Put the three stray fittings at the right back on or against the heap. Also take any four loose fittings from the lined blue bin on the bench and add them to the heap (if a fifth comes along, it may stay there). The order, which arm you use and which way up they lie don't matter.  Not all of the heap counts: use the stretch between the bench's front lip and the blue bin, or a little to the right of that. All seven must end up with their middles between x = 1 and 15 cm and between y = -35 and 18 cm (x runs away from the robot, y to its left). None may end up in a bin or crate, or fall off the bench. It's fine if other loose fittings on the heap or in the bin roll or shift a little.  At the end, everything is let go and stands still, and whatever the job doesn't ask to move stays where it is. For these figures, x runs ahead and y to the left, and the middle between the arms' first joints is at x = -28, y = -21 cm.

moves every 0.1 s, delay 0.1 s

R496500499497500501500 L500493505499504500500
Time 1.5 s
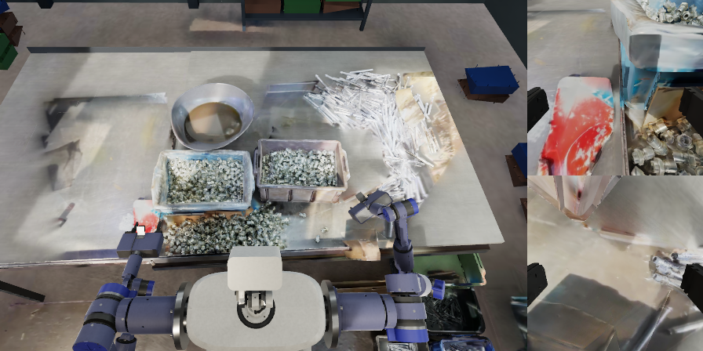C558 R598794402500583556581467548082e635802322 L381796381498539592600501502083e382804234

R492502497493500502500 L498487509497508499500
R486502496485500504500 L497474519492522498500
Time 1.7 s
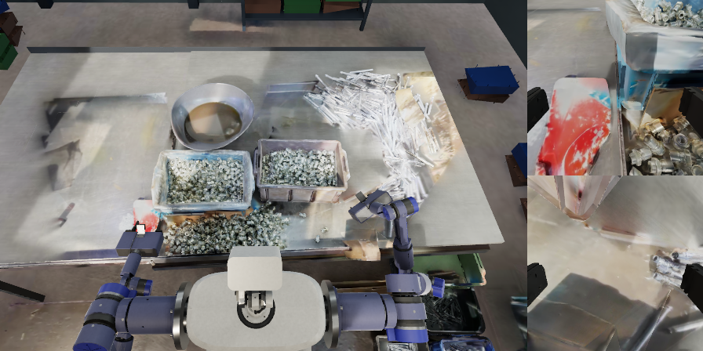C558 R597794401500585552582470549082e633800326 L381794383504541591600500495083e369805241

R480502495478500507500e493478542 L498464526488535498500
R474500495479500507500e493476539 L502457534486541498500e342426602
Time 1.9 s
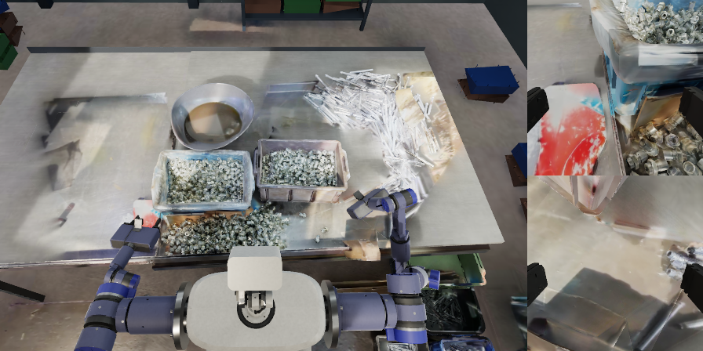C558 R592795400494593537583484553082e631797333 L382789388524546585597496475083e346801254

R470501494481500504500 L508460537485542498500e379419607
R481502496490500502500 L503462528488531497500e424436584
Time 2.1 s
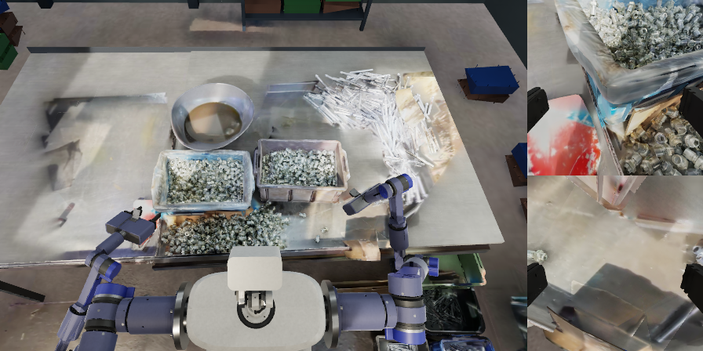C558 R588795399492596527584492554082e630794339 L384787392538552577591494459083e329793266

R476501496498505498500e496491511 L510460539485509497500e455449598
R464502493500509494500e489489517 L526469551481489498500e492471617
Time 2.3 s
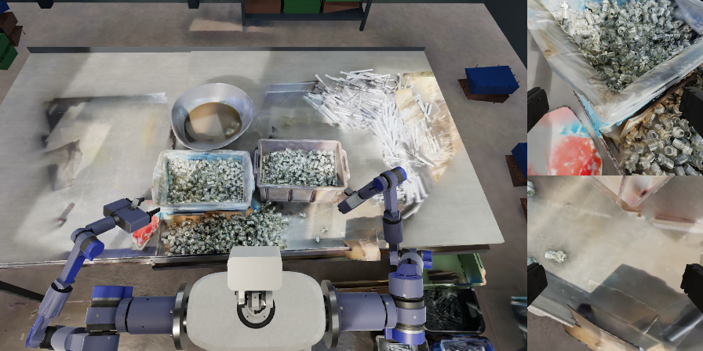C558 R582795398493598521587496550082e625791344 L387780400551561561583483447083e316781290

R460502493501510492500 L535485552481481502500
R458502492501511492500 L542495548479478501500
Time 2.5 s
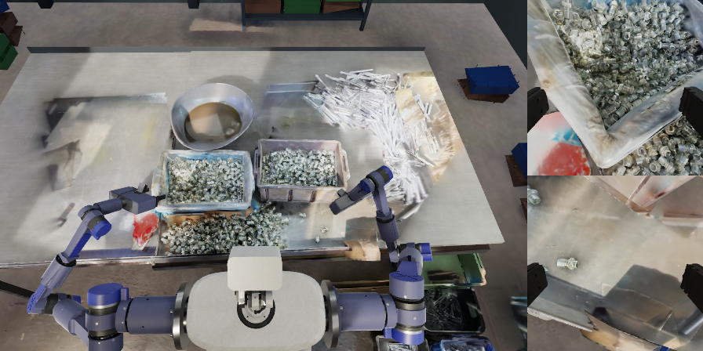C558 R576796397498598522589491545082e624789347 L392778408544568558589478459083e316777308

R458502492501511491500e486470531 L546498546478479501500
R459502493501511491500e483464533 L546502545477479501500
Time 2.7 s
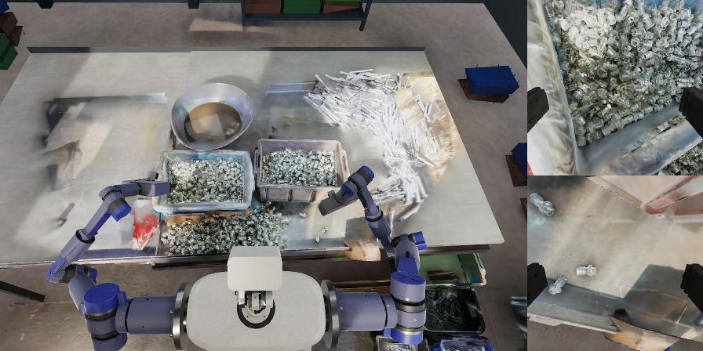C558 R567796396506597522593486535082e620784353 L400779418534578552594473479083e326774332

R466500495501508493500 L546501543480481500500
R472501494501505494500 L543500541484485501500
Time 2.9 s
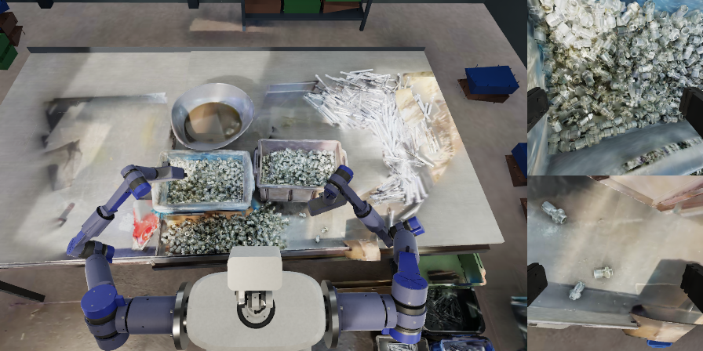C558 R559796395514596522594480527082e616778360 L409779428526587543596472500083e339769350

R481501496501503497500e489483514 L530499529490490500500
R487501497500500498500e497485510 L521499517495496500500e530493518
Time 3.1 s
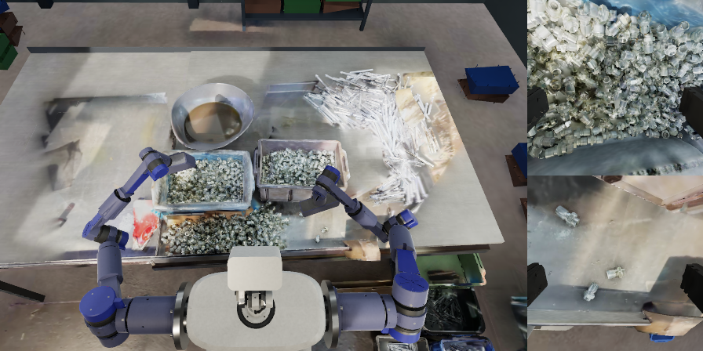C558 R552796393518596522594477523082e611773364 L419779437521591535595473513083e352764361

R495501498 L510500508e516499508
R498500499 L503500502
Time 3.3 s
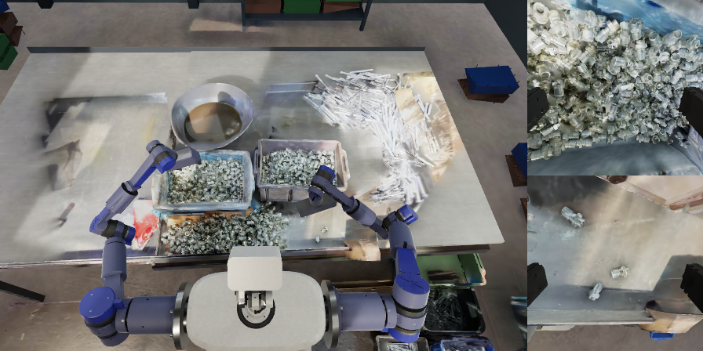C558 R552796394520596522594476522082e611771365 L421780439521592533595473515083e355763364

hold
hold
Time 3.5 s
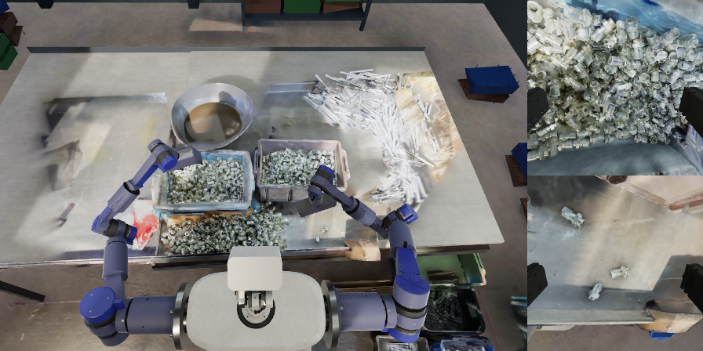C558 R552796393519596522594476523082e611771365 L421780439520592533595473515083e356763364

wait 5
R503505497502508501493 L500501502500497499495
R505511495503516502493 L499503505499495499495
R507515492505528504488e505509493 L498506509498489497487
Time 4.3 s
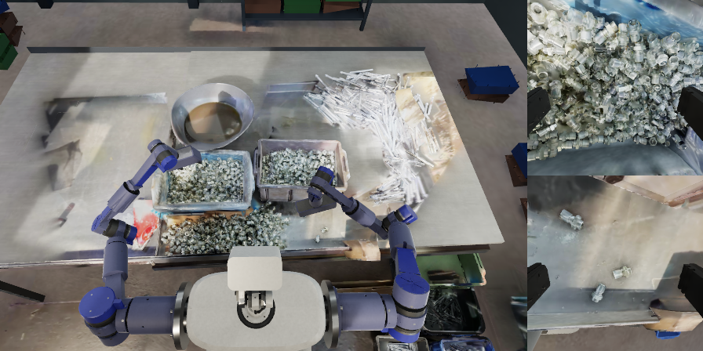C558 R552797393520595522596476514078e611772364 L420780440520592534595473518080e356763364

R509518490507538505490e506509492 L498507513497483496489
R510517490507540504486 L498508514496479495484
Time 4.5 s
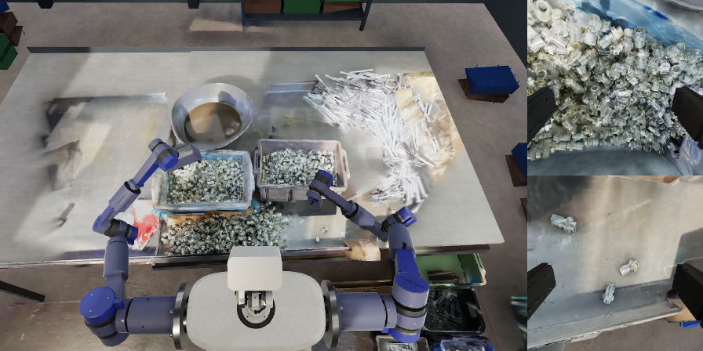C558 R553801391522595521597480487070e611775363 L420781442518592534591471529071e358763365

R509516491507540504490 L498508514496477494487
R508517491507540505487 L498510515496477495480
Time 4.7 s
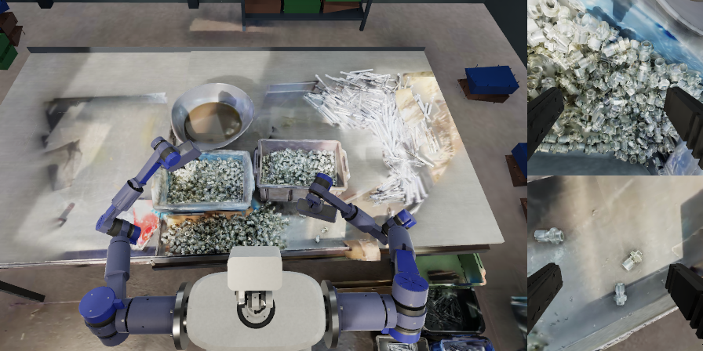C558 R555804389525595519589486457062e612777361 L419783445516593534584469545061e360763365

R508517490508541505489 L499512515496476495484
R510521491507538504484e509510489 L500515513498486496491
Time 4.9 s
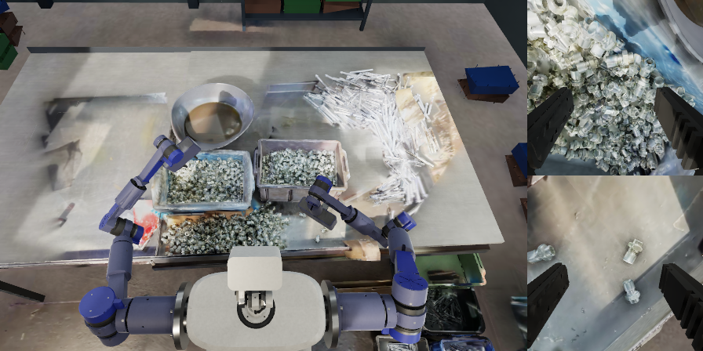C558 R557809386527595516565495424052e613780358 L418786449513593534569467565045e363764366

R512526491506535504487e510515484 L501517511499496499500
R510523495503519502494 L501512507e508506500
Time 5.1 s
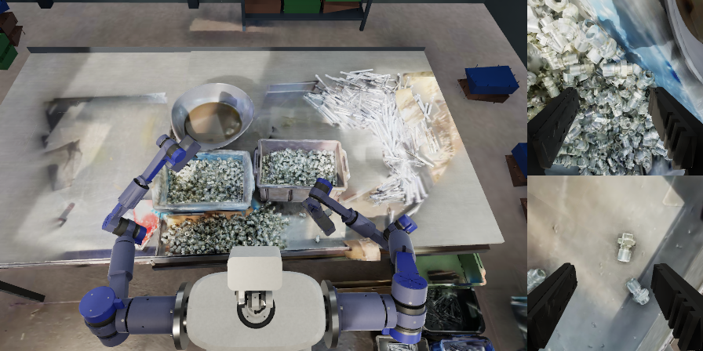C558 R560814384528595513542500409041e615783356 L418790452513593534565466568043e365765366

R507520498 L502507504e507506499
R503510500 L502503501
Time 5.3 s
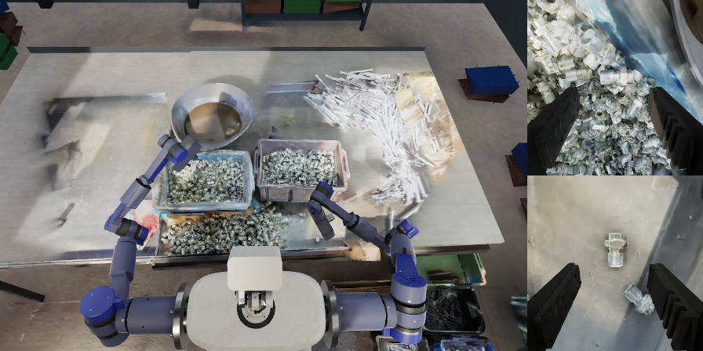C558 R561818384528595512539500408040e616785354 L419791453513593534566466568042e366766366

R501502500e506494503
Re506493503
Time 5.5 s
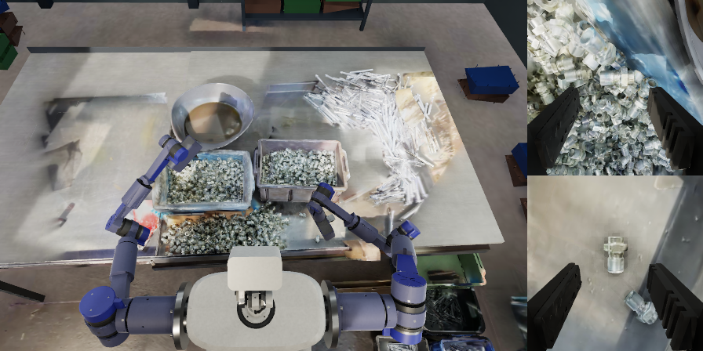C558 R562819384528595512539500408040e618785353 L419791453513593534566467568042e366766366

hold
hold
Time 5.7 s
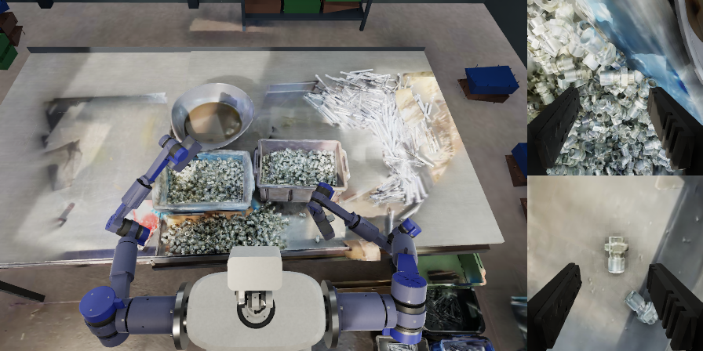C558 R562819384528595512539500408040e618783354 L419791453513593534566467568042e366766366

hold
R502504500500499500500 L502506502
R504507500 L503511504
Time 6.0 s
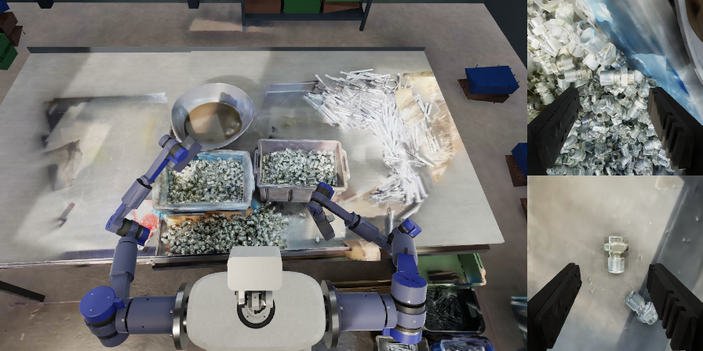C558 R562820384528595512539500408040e619783353 L419792453513593534565466568042e367767366

R506513501500499500500e516492499 L504516505
R508519502e519491499 L505519506
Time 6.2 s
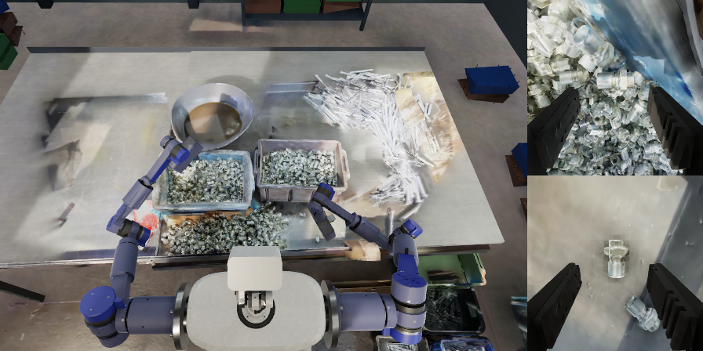C558 R563823384528595512540500409040e621782353 L420795454513593534565466568042e367768366

R507516502 L504516505
R504511502 L502512504
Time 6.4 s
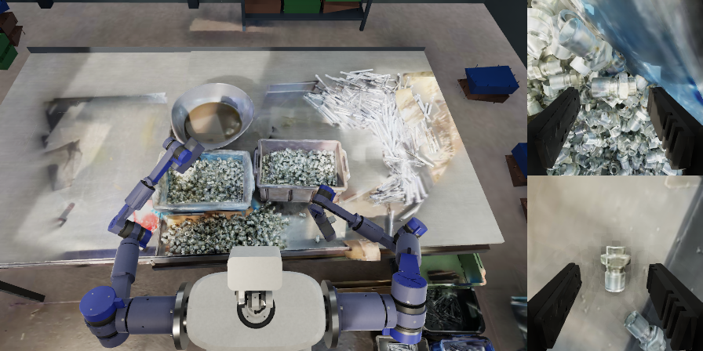C558 R565826385528595513540500409040e624781353 L421799456513593534565466568042e368769365

R503508501 L501509503
R503507501e509492502 L501507502
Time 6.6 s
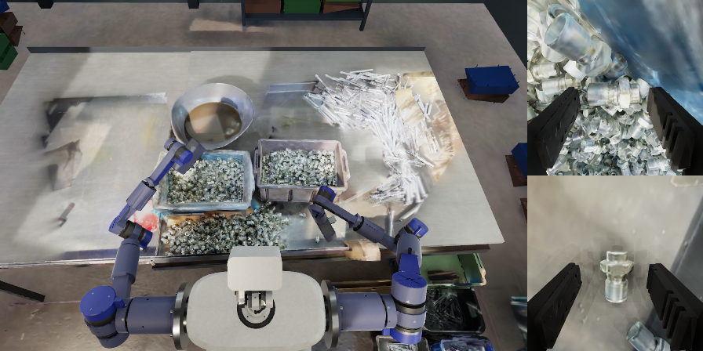C558 R565827385528595513540500408040e625781352 L421801456513593534565466568042e369769365

R501504500500499500460e508489505 L501504501500500499460
R501501500500499500460 L500501501500500499460
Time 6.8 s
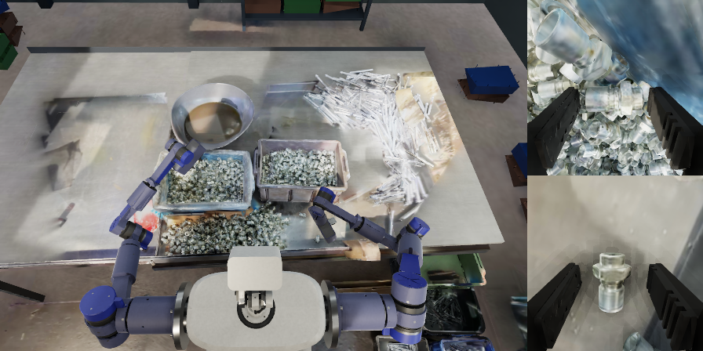C558 R565829385528595512541500409033e626780352 L421802457513593534565466568037e369770365

R501500501500500500474 L500500500500500500469
R500500500500500500480 L500501500500500500470
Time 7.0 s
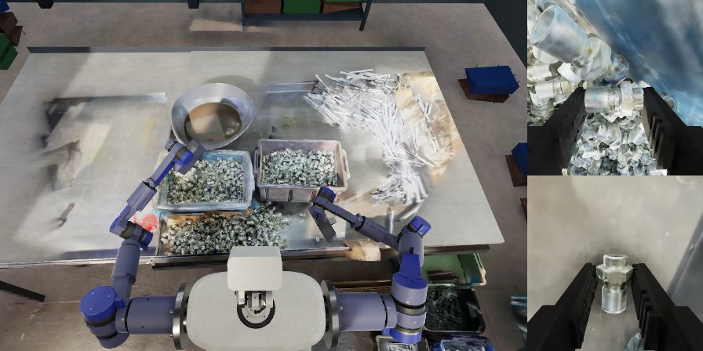C558 R566829385528595513541500409021e627779353 L421802457514593534565466568031e369770365

R500500500500500500480 L500500500500500500470
R500500500500500500480
hold
R498495499 L499495498
R497489498 L498488496
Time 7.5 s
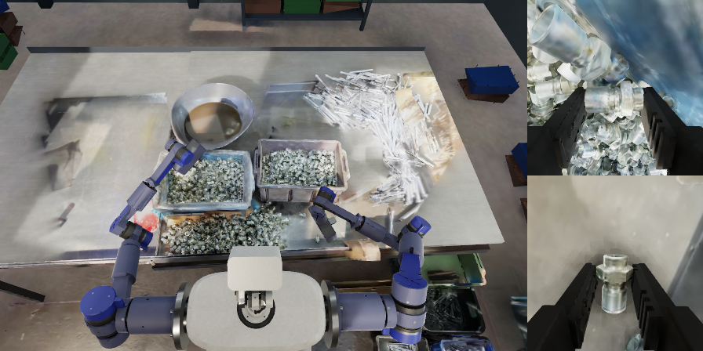C558 R566829385528595513541500409021e627779353 L422802457514593534565466568031e369770365

R495479498 L497477490
R493471499e494482516 L496469485
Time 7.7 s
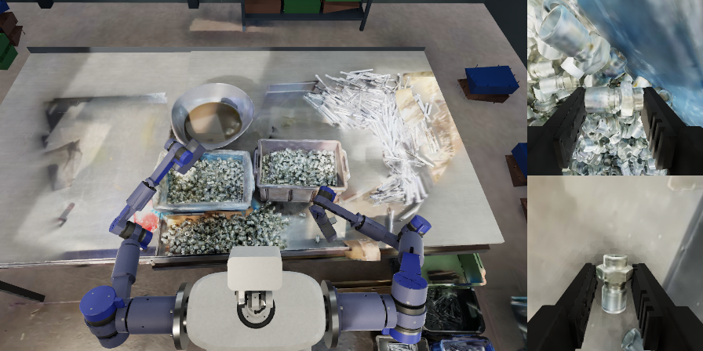C558 R565825384529595512541499409021e626777355 L421798454514593534566466567031e368769365

R493476500e497480516 L497474487
R496481502 L497482490
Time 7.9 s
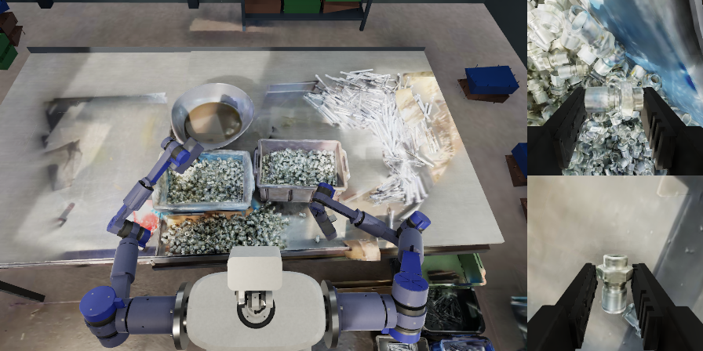C558 R564819385528595513540500409021e625774358 L420792451514593534566466567031e366768366

R498490500 L498491495
R499498500 L500498499
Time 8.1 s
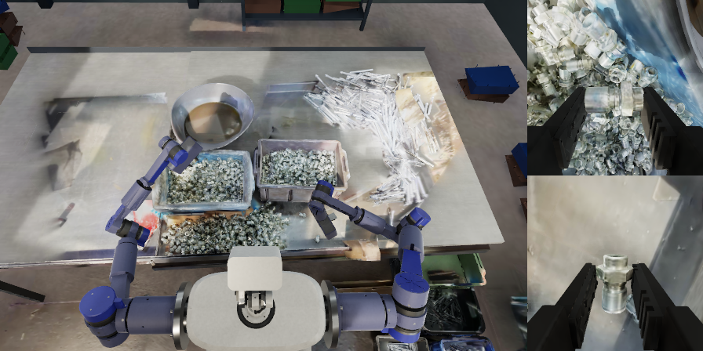C558 R563817384528595512541500409021e624772359 L420790450514593534566466567031e366767366

hold
Re502496502
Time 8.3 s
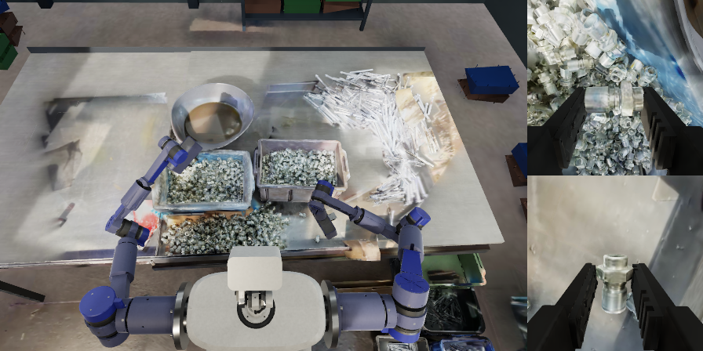C558 R563817384528595512541500409021e624772360 L420789450514593534566466567031e366767366

R492498499500499500490 L499498493501501501490
R485497499501497500490 L499497486
